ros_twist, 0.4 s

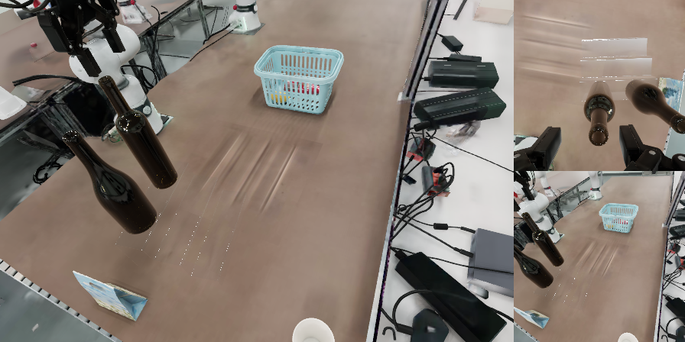R 392 -277 506, 0 2 -100, 17 -99 -2, 63. Camera 888 -614 742, -34 56 -75, 91 41 -11

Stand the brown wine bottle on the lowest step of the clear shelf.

twist: {linear: {x: -0.014, y: -0.024, z: 0.000}, angular: {x: 0.00, y: -0.02, z: 0.00}}
gripper: {position: 0.063}
